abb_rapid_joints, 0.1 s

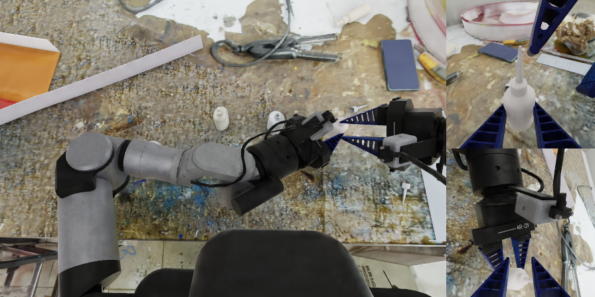R joints -33 -127 28 -119 6 -48 -30, 340 -193 185, 25 76 -60, 85 12 51, 30. L joints -81 37 -73 -120 12 45 18, 376 -205 97, 48 -83 -29, -86 -51 0, 33. Camera 150 4 725, 27 7 -96, 2 -100 -7
T_ROB_R: MoveAbsJ [-32.7,-127.1,27.8,-119.1,6.1,-47.9,-30.5], vmax, fine, tool0;
T_ROB_R: g_MoveTo 29.6;
T_ROB_L: MoveAbsJ [-80.6,36.8,-73.4,-119.5,11.5,45.5,18.2], vmax, fine, tool0;
T_ROB_L: g_MoveTo 33.3;

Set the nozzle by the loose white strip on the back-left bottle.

T_ROB_R: MoveAbsJ [-32.3,-128.5,27.1,-117.6,9.5,-51.1,-32.6], vmax, fine, tool0;
T_ROB_R: g_MoveTo 35.2;
T_ROB_L: MoveAbsJ [-78.2,33.7,-74.1,-116.6,10.3,42.3,20.6], vmax, fine, tool0;
T_ROB_L: g_MoveTo 0.0;
